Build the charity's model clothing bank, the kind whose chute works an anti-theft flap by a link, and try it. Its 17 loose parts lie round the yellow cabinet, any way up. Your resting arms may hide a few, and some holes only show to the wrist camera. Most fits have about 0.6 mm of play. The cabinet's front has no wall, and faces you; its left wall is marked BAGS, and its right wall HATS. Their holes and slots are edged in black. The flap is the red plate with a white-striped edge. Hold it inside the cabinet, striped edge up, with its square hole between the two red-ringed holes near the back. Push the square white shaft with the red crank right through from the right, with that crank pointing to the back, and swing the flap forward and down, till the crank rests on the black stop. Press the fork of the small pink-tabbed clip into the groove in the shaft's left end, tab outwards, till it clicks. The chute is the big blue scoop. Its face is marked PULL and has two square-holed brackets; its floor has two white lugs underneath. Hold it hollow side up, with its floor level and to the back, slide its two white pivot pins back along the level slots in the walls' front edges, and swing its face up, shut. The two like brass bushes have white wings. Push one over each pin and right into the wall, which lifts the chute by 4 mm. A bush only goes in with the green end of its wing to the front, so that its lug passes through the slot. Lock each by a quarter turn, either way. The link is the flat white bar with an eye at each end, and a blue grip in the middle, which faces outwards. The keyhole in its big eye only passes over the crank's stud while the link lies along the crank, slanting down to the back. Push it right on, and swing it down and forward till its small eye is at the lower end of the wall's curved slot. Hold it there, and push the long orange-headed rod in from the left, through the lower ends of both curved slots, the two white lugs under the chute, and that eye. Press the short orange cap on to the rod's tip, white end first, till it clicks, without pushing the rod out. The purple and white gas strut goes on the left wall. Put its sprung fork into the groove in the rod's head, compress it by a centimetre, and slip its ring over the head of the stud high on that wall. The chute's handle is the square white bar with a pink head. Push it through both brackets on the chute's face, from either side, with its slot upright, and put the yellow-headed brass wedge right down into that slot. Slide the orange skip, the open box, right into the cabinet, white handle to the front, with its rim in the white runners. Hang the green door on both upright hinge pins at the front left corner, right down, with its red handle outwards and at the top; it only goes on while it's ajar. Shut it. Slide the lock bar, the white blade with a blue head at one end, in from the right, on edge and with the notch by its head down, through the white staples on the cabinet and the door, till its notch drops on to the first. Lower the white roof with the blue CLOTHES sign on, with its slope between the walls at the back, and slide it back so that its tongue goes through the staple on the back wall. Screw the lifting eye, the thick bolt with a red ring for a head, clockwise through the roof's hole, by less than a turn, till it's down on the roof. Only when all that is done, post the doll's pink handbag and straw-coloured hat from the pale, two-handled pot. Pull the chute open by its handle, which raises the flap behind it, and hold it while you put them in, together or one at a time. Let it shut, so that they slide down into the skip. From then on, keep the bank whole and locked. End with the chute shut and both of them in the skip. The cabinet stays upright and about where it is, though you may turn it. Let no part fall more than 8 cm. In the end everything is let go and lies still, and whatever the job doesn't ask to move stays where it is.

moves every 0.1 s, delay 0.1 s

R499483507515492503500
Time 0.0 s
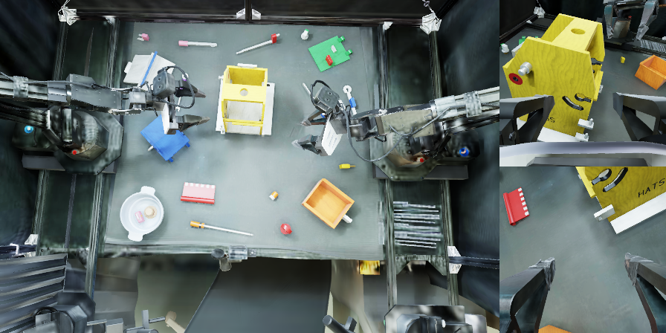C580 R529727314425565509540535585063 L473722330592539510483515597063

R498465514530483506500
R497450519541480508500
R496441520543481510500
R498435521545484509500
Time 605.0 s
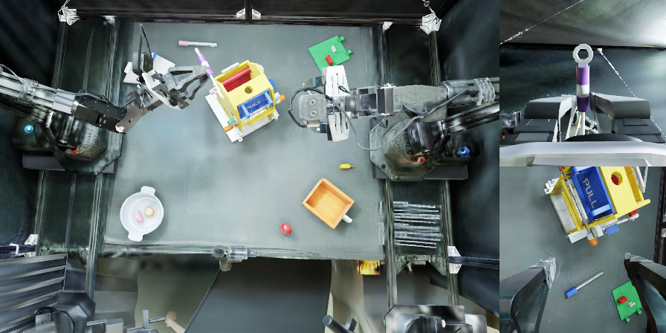C580 R526698321446580526483459590063 L479679335586476545524597507012

R445533492534478487500 L493570499508493514490
R444532491534478486500 L488570500510494516490
R444531491534478486500 L485569501511494518490
R447528491536477486500 L481566502513495519490
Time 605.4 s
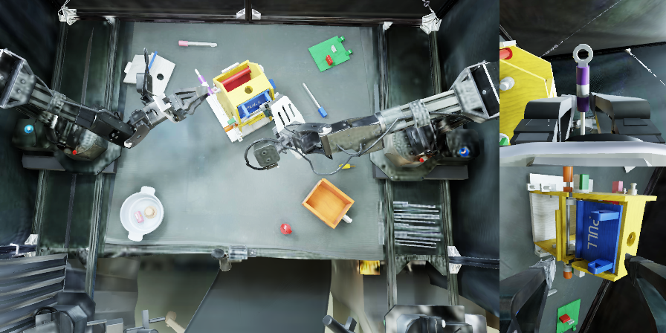C580 R506712319452575545451434558063 L475704335586487550505598517012

R449527491538475486500 L480563502514496519490
R461516492532479488500 L483551505512497516490
R472508494527483491500 L488542507510498514490
R485497497515490497500 L499525510506499509490
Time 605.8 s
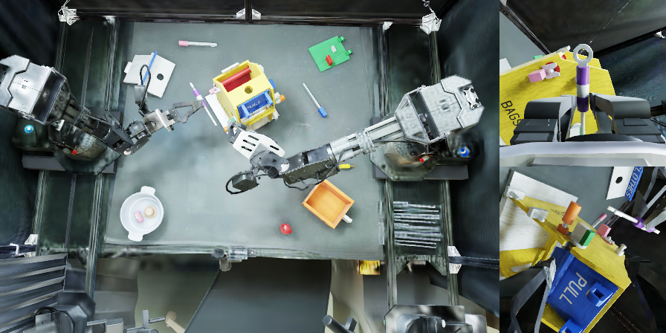C580 R490724317451563560428432512063 L470724335585498552484594531012

R494492498507495500500 L508511511503499504490
R498489497502498502500 L510504513
R500489498 L510502511
R500489497 L507501507
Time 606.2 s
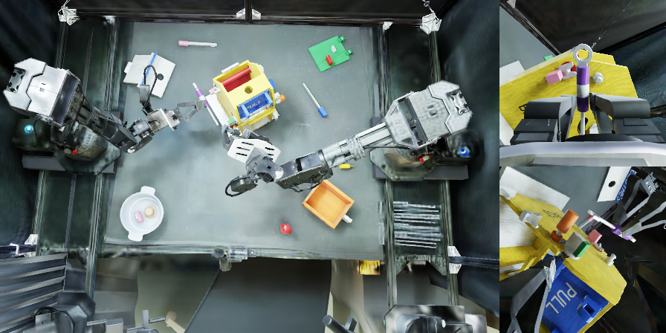C580 R488726317449559563425433502063 L471729338585501552479592533012

R500489497 L504501504
R500489498 L502501503
R500488498 L501502503
R500488497 L501502503
R500489497 L501502503
R500489497 L501500503
R500489498 L501500503
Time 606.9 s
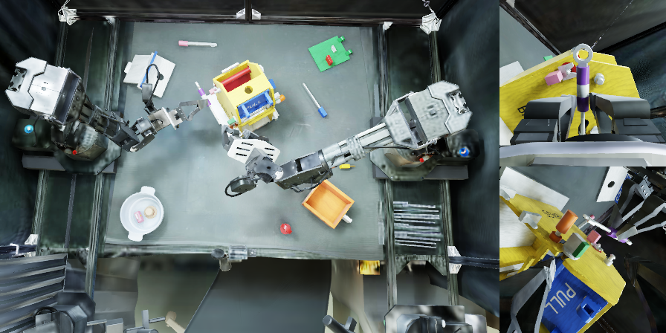C580 R487726317449559563426433502063 L472729338585501552479592534012

R500491499 L501501504
R501492500 L501500503
R501491499 L501500503
R501491500 L501501504
R501492500 L501500503
R501492500 L501501503
R501493500 L501500503
R501492499 L501501503
R501492500 L501501503
R501492500 L501501503
R501492499 L501500503
R501492500 L501501503
R501492499 L501500503
R501492500 L501500503
R501492499 L501499503
R501492500 L500499504
R501492500 L500499504
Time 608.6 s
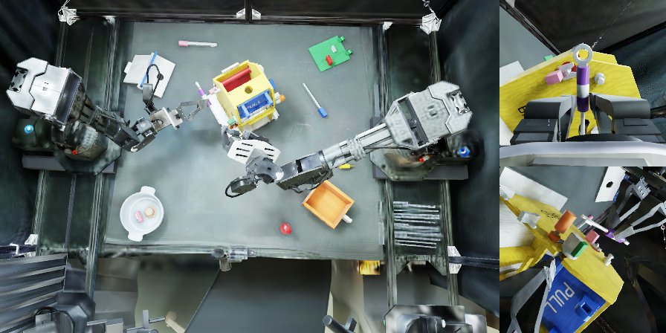C580 R487725316448558563426433501063 L473729338585501552478592534012

R501494500 L500500503
R501495500 L500500503
R501495499 L500500503
R498484502498502504460 L500500503
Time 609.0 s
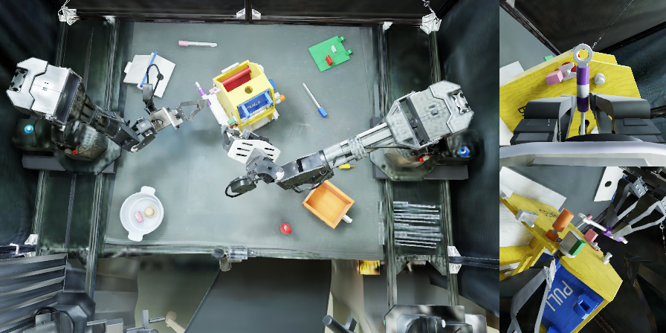C580 R487724316448558563426432501063 L473729339585501552478592534012

R495474504495504506460 L500500502
R493455508491508511460 L500500503
R493440514488511515470 L501499503
R496432521485514517484 L500500503
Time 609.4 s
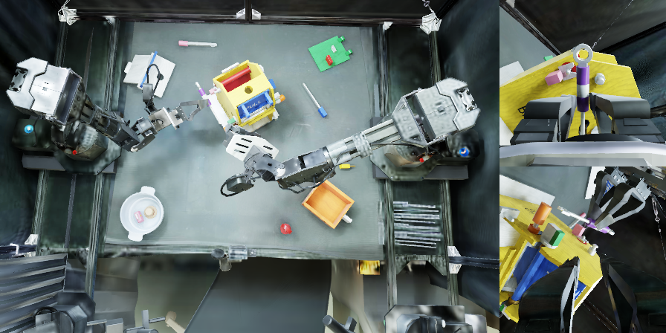C580 R485714316446558561432427509010 L473729339585501552478592534012

R499430523484514516500 L500500503
R504431525480516516500 L500500503
R508432527478517515500 L500500503
R513434529473518514500 L500499503
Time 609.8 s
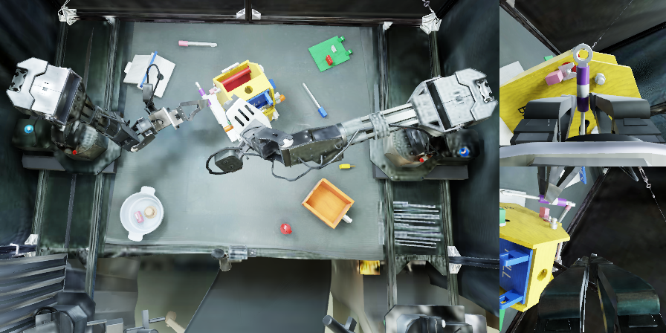C580 R485690323445560559451420535000 L473729339585501552478592534012

R516438528469519513500 L500499503
R515457525462518506500 L500499503
R513478519456516500500 L500499503
R504519511459512490500 L500499503
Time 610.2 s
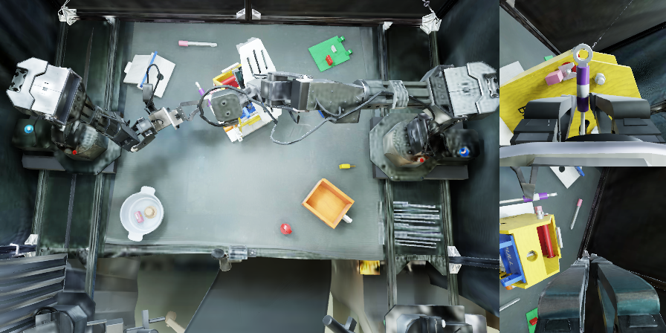C580 R491671332449574544471438573000 L473729339585501552478592534012

R495549504464507483500 L500500503
R491567499471503479500 L500500502
R493570499477502479500
R495565499482501482500
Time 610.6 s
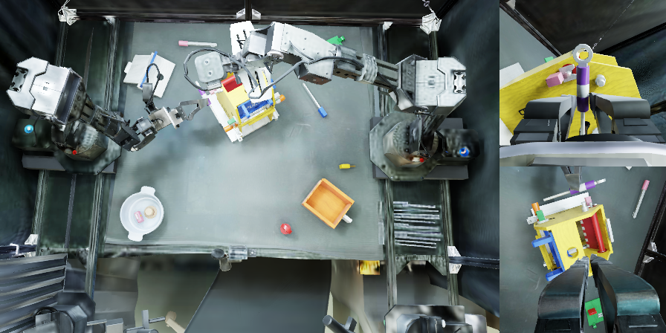C580 R490687334469594514472477593000 L472729339585501553478591534012

R497561500486501484500
R499544500492501491500
R500533501496500496500
R501523501
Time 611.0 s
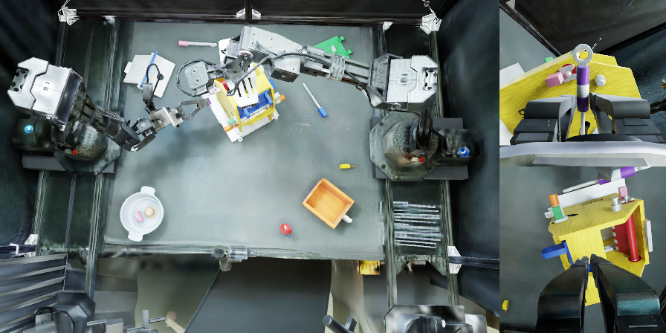C580 R489705333484599501470495595000 L472729339585501553478591534012

R501518501
R502509502
R502504502
R502502502
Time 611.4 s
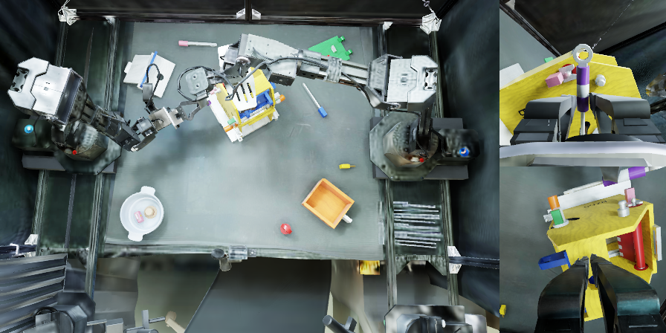C580 R489710333485599500470495595000 L473729339585500553478591534012

R502501502
hold
R502501501
R502500502
R502501501
R502500502
R502501501
R502500502
R502500502
R502501502
R502501501
R502501502
R502499502
R502499501
R502499502
R502500502
R502500501
R502500503
R501499502
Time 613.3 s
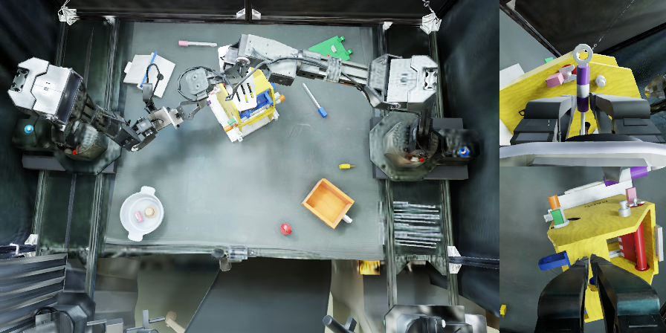C580 R489711333485599500470496595000 L473729339585500553478591534012

R501499502
R502498501
R501499502
R501499501
R502500501
R502502502
R501503502
R501503502
R502503502
R502503501
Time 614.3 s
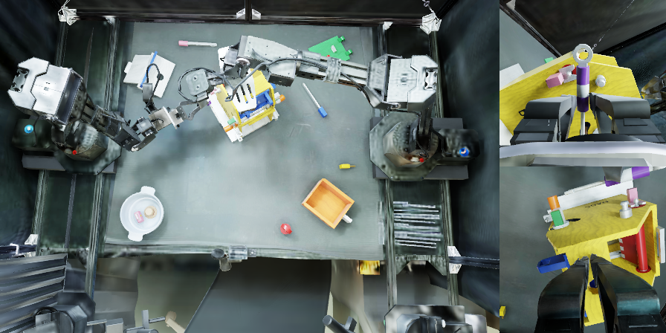C580 R489712333485599500470496595000 L473729339585500553478591534012

R502504501
R501503501
R501504501
R501506501
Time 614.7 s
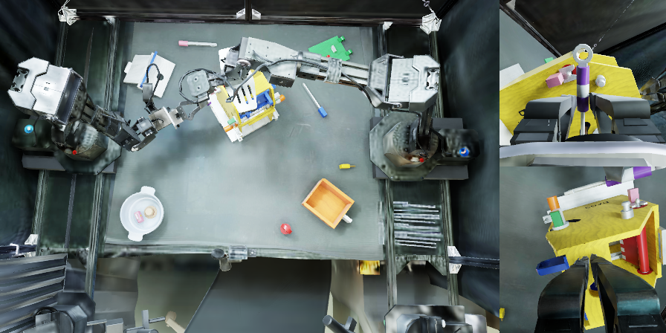C580 R489713333485599500470496595000 L473729339585500553478591534012

R501508501
R501508502
R502509501
R501510501
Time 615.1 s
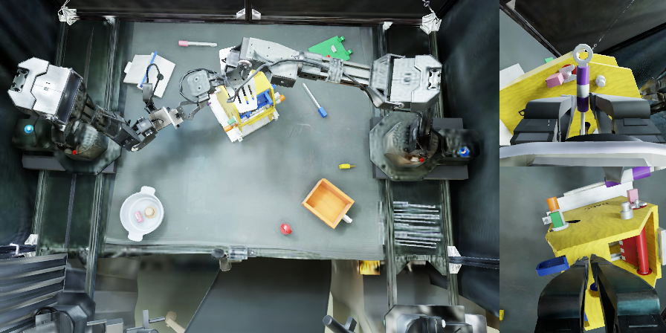C580 R489713333484599500470495595000 L473729339585500553478591534012

R501511502
R501513502
R502514501499501497500
R502513502
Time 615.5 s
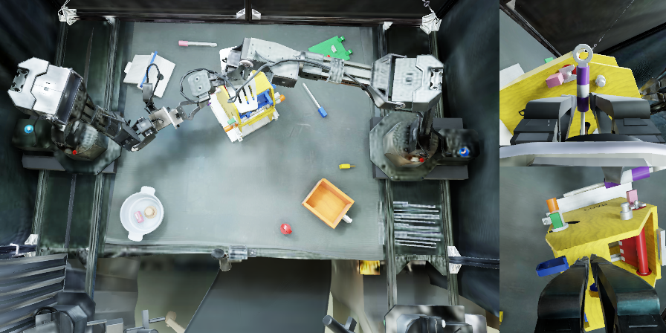C580 R489713333483598500470495595000 L473729339585500553478591534012

R502515501499501497500
R501515501498501497500
R501516501498501497500
R502517501499500497500
R502517501499501497500
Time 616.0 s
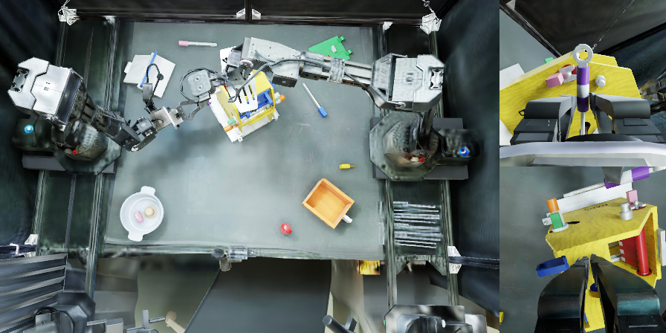C580 R489713333482598500470495595000 L473729339585500553478591534012

R502518501499500497500
R502518503499501496500
R501518501499501496500
R501518501499501496500
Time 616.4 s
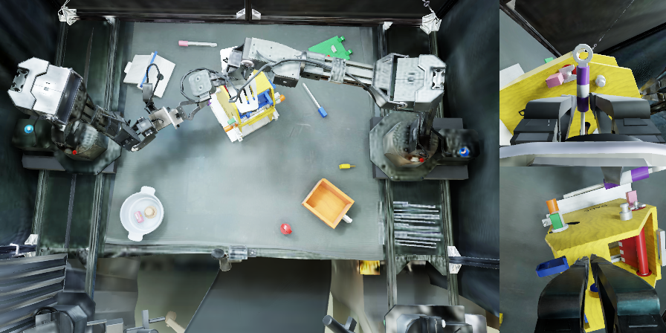C580 R489713333482598500470495595000 L473729339585500553478591534012

R502518501499501496500 L505499501
R502518502499500496500 L509498504501501499490
R502518502499501497500 L512497506
R502518501499501496500 L512498507
R502518501499501496500 L508499504501500499490
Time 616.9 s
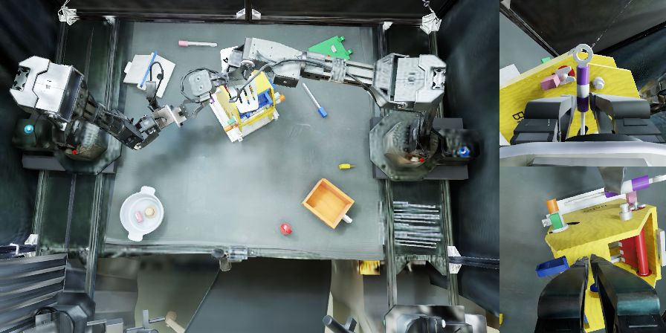C580 R489713333481598500470494595000 L475728340585499552479591535012

R502519502499501496500 L508500503
R502519502499501496500 L508500502
R502519502499501496500 L508499502
R502518501499500496500 L506502499
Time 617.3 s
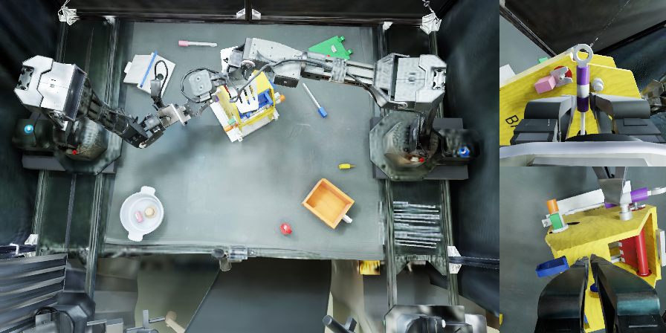C580 R489713333481598500470494595000 L478728341585498552480591536012

R502518502499501496500 L506503497
R502520502499501496500 L506504495
R502519502499501496500 L505502495
R502520501499500495500 L503501495
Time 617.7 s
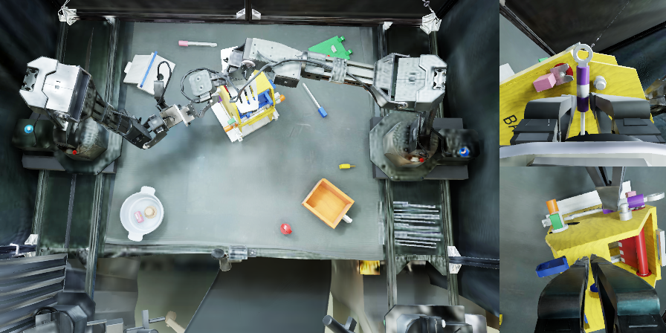C580 R489713333481598500470494595000 L480729341585498553480591535012

R502520502499500495500 L502500497
R502519502499501496500 L501500497
R502520502499501496500 L501500498
R502520502499501496500 L501500497
R502520501499501495500 L501500498
R502520501499501495500 L501500498
R502520501499500496500 L501500498
R502520503499501495500 L501500498
R502520502499501495500 L501499498
R502521502499501495500 L501499498
R502521502499501495500 L501499497
R503520502499501495500 L501499498
R502520502499500495500 L501499498
R502519502499501496500 L501499498
R502521502499501495500 L501499498
R502519502499501496500
R502520502499500495500
R502520502499501495500
R502519502499501496500 L501500498
R502519502499501495500 L501499498
R502520502499501495500 L501499498
R503520502499501495500 L501500498
R502520502499501495500
R502520502499501495500
R502520501499500495500 L501500495
R503520502499501495500 L500500494501501500490
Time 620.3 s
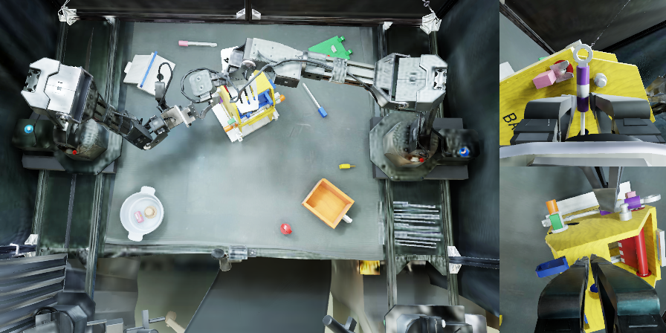C580 R489713333481598500470494595000 L480729340585498553480591535012

R503520502499501495500 L500500495
R502518503499501496500 L499500498
R502519502499501495500
R502520501499501495500
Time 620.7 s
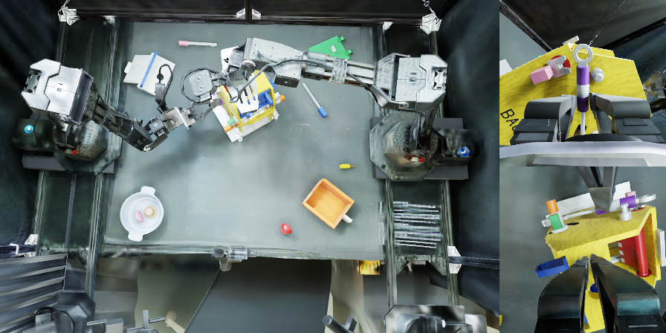C580 R489713333481598500470494595000 L481729339586498552480591536012

R502520501499500495500
R503519502499501495500
R502520502499501495500
R502520502499501495500
R502519502499500495500 L499502502500499501490
R503519502499501495500 L498503504
R502519501499501496500 L499503503
R503519502499501495500 L499502502
R502519502499500495500 L499501502
R502520502499501495500 L499502502
R502520502499501495500 L499502502
R503519502499501495500 L499502502
R502520502499501495500 L499502502
R502520502499501495500 L499502503
R502520502499501495500 L499502502
R502520502499500495500 L499501502
R503520502498501495500 L499502502
R502520502499501495500 L499501502
R502520501499501495500 L499502502
R502521501499501495500 L499502502
R502521502499501495500 L499502502
R502520502499501495500 L499502502
R502520502499501495500 L499501502
R502520501499500495500 L499501502
R502519502499500495500 L499502502
R503520502499501495500 L499502502
R502521502499501495500 L499502502
R502520502499501495500 L499502502
R503520502499501495500 L498502503
R502520503499501495500 L499501502
R502520502499501495500 L499502502
R502520502499500495500 L499503503500499501490
R503520502499501495500 L498504504499498501490
R502521502499501495500 L499503504
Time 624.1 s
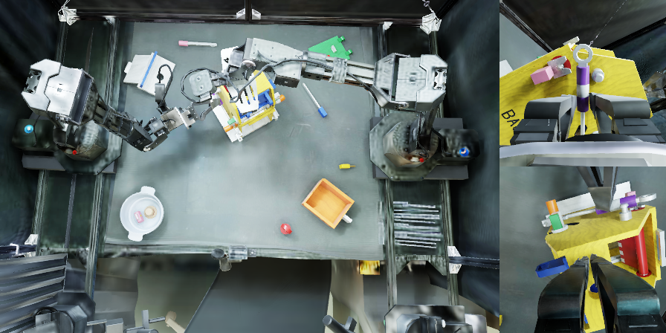C580 R489713333481598500470494595000 L480729339585498552480591536012

R502519502499501496500 L499502502
R502519503499501496500 L500502502
R502520502499501495500 L500502502
R502520502499501495500
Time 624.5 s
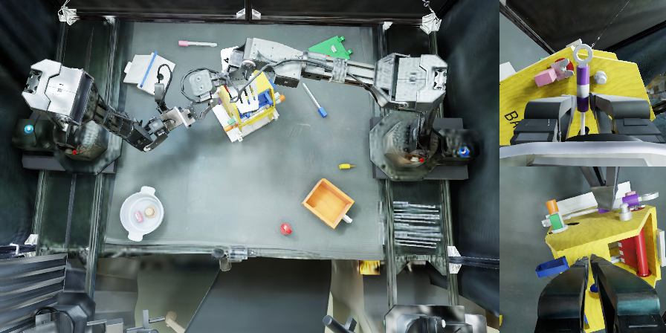C580 R489713333480598500470494595000 L480730340585499553479591536012

R502520501499500495500 L500502502
R502521501499500495500 L500502501
R502521502499501495500
R502520502499501495500
R502519502499501496500
R503520502499501495500
R502519502499501495500 L501499501
R502519501499500495500
R502520502499501495500
R502520502499501495500 L500498501
R503519502499501495500
R502519502499500495500 L501498501
R502519502499501495500
R502520502499501495500 L500498501
R502520502499501495500 L500498501
R502519502499500495500
R502520502499501495500
R502519503499501495500
R502520502499501495500
R502520502499501495500
R502520502499501495500 L500498501
R503519502499501495500
R502520502499500495500
R502520502499501495500
R503521502499501495500
R503520502499501495500
R502520502499501495500
R502519502499501495500 L501500499499501499490
R502519502499500495500 L502501496498501498490
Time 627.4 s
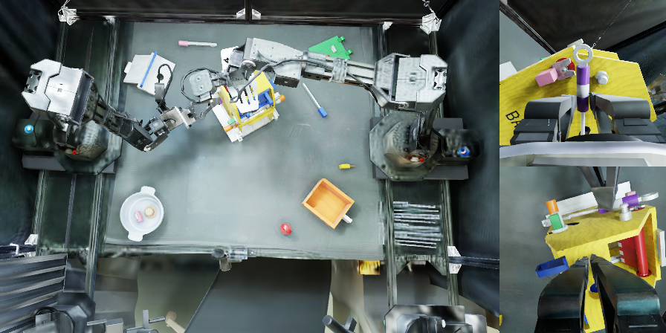C580 R489713333481598500470494595000 L480730340585499553479591535012

R503521502499501495500 L501500497
R502520502499501495500 L500501498
R503519502499501495500 L501503498
R502520502499500495500 L500502499
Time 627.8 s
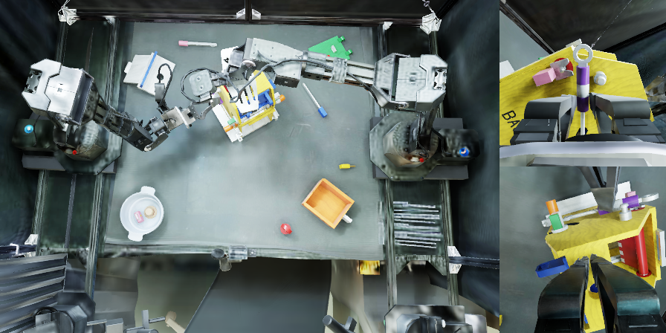C580 R489713333481598500470494595000 L480729340585498553480592534012

R503520503499501495500 L500503498
R502519502499501495500 L500503498
R502520501499501495500 L500503498
R503521501499500495500 L500503498
R503520503499501495500 L500503498
R502519503499501495500 L500503498
R502520501499501495500 L500503499
R502520501499500495500 L500503498
R502520502499500495500 L500503497
R502520502499501495500 L500503497
R502520502499501495500 L500503498
R502520501499501495500 L500503499
R502520502499501495500 L500503497
R502521502499501495500 L500503498
R503520503499501495500 L500503498
R503520503499501495500 L500503498
R502520502499500495500 L500503498
R502519501499500495500 L500503497
R503520502499501495500 L500503498
R503520503499501495500 L500504498
R502521502499501495500 L500503498
R502519502499501495500 L501505496499501501490
R502519502499501496500 L502506496499500502490
R502520502498501495500 L502506496
R503520502499501495500 L501506495
R502519501499500495500 L501504495500502501490
R502520502499501495500 L502505495500503502490
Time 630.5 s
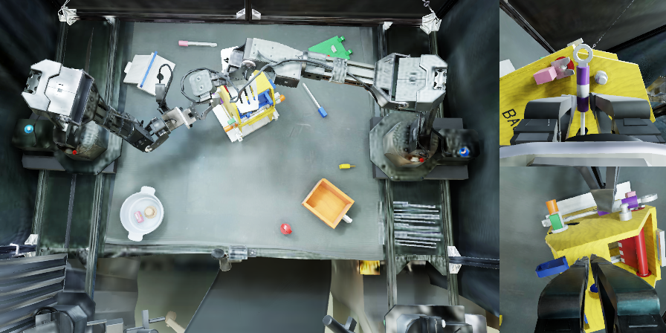C580 R489713333480598500470494595000 L481730340584499554480592533012

R502521501499501495500 L503506494500503502490
R502521502499501495500 L502507495499503502490
R502520502499501495500 L501506497
R502520502499501495500 L501505498
